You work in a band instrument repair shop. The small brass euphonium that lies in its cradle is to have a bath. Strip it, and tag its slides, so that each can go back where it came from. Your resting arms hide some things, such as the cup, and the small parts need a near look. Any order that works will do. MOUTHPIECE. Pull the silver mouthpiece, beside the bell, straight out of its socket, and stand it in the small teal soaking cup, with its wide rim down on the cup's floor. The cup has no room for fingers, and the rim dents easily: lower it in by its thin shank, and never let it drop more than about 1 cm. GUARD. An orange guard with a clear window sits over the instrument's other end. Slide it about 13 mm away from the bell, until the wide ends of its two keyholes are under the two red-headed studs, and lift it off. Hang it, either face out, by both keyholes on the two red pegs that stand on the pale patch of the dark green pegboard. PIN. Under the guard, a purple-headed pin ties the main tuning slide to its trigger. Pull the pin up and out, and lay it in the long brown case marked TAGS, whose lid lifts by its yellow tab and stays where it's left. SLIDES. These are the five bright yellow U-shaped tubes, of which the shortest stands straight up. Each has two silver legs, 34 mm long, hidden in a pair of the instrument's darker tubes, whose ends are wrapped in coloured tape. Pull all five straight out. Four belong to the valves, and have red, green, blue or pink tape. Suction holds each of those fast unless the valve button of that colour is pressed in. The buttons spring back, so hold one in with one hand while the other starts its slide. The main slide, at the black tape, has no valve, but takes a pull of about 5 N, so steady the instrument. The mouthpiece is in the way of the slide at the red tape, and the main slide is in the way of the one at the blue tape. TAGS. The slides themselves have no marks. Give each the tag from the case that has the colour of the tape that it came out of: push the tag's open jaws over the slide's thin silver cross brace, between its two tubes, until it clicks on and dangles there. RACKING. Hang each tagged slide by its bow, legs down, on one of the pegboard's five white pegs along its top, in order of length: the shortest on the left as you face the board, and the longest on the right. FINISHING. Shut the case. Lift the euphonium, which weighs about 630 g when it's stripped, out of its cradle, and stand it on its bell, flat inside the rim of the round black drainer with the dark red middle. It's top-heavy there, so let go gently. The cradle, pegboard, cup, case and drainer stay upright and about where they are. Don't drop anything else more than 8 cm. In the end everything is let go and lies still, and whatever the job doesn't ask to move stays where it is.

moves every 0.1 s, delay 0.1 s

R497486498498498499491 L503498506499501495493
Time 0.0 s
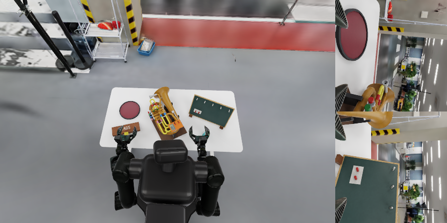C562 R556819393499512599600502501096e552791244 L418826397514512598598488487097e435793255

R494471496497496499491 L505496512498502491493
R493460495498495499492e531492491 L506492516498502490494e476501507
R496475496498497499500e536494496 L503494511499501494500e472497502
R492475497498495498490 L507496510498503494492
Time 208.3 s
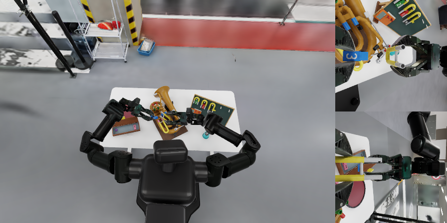C562 R489783388405524519519500598045e615754318 L473791391581557484482498402019e383762324

L529478495
L509491498
hold
hold
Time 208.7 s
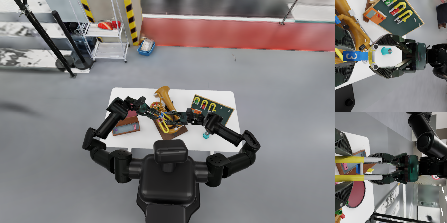C562 R489783388405524519519500598045e615754318 L481785389581556484481499402020e386762328

hold
L500496500
L501493499
L504492499
L507492499
L510492499
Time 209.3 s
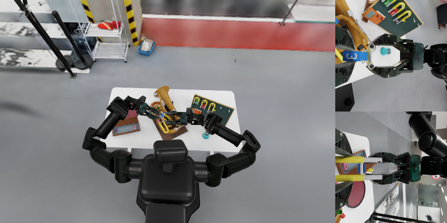C562 R489783388405524519519500598045e615754318 L482783389581556484481499402020e386761329

L510493498
L507495498
L503498499
L501499499
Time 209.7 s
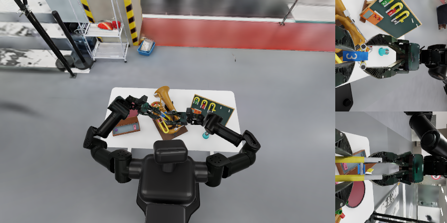C562 R489783388405524519519500598045e615754318 L485781389581557484482499402020e387761330

L500500499
hold
hold
hold
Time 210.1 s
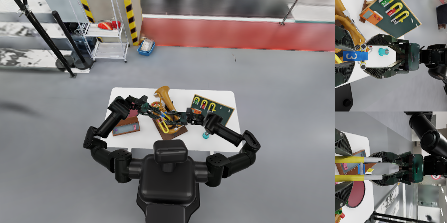C562 R489783388405524519519500598045e615754318 L485781389581556484481499402020e387761330

hold
L501499500500501500514
L501499500500501500514
L500499500501500500511
L499500501500500500505
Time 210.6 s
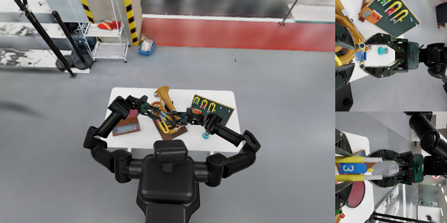C562 R489783388405524519519500598045e615754318 L485781388581556484480500402029e387761330

hold
hold
hold
L486501502
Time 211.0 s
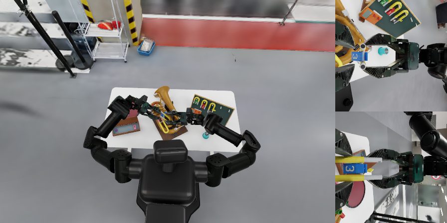C562 R489783388405524519519500598045e615754318 L485781389581556484481499402032e387761330

L471502505
L477503505
L481512506506495502500
L478521508512493504500
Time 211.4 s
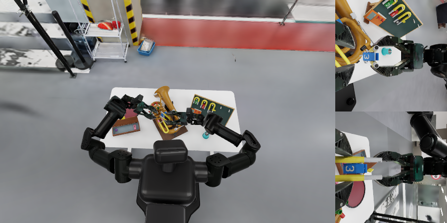C562 R489783388405524519519500598045e615754318 L477782391581557486481502402032e384760327

L482516504507495503500
R512502501504497493490 L486518503508494503500
R524504503507495486490 L482523508514491504500
R530501507510495484490 L478530506514491505495
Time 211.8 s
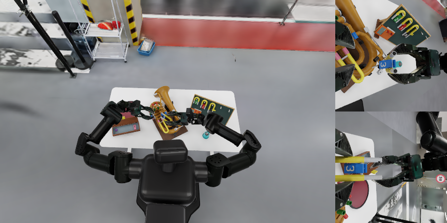C562 R492785387406531516516496599045e616752318 L470789395579561504491518402032e378758318

R530500506510495484490 L478531505514491505495
R530501506509495484490 L479531505514491505494
R530500506510494484490 L479531504514491506500e489486474
R529501505510494484490 L479531504514490506500e492487478
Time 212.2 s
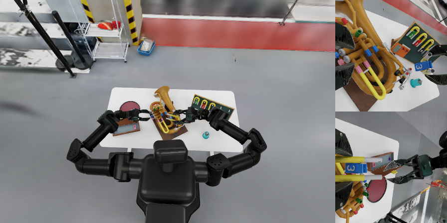C562 R505787389415551513504481598045e619745317 L462800400573561530503541409027e371752306

R529502504509495485490 L479531504514490505500
R526501504508496487490 L491535504509494504500
R523501504507496488490 L503539504504497502500
R519501503506496489490 L507533508503497500500
